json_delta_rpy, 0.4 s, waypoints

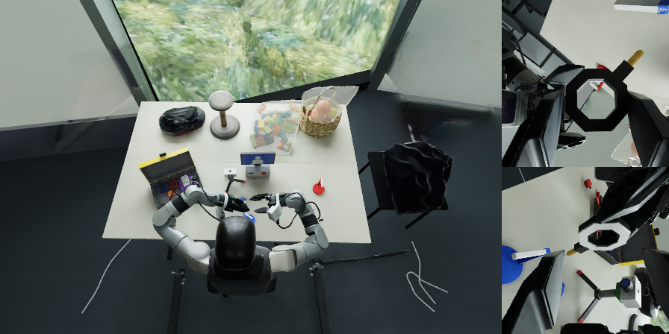R 231 -47 168, -4 95 -32, 50 30 81, 57. L 226 -9 162, 0 -82 -58, 74 39 -55, 44. Camera -144 -41 1193, 47 1 -88, 1 -100 0

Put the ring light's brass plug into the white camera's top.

{"right": {"position": {"x": -2.2, "y": 33.2, "z": -9.3}, "rotation": {"roll": 0.1, "pitch": 0.2, "yaw": -0.3}}, "left": {"position": {"x": -0.7, "y": -0.2, "z": -1.6}, "rotation": {"roll": 0.2, "pitch": 0.2, "yaw": -0.2}, "grip": 0.00}}
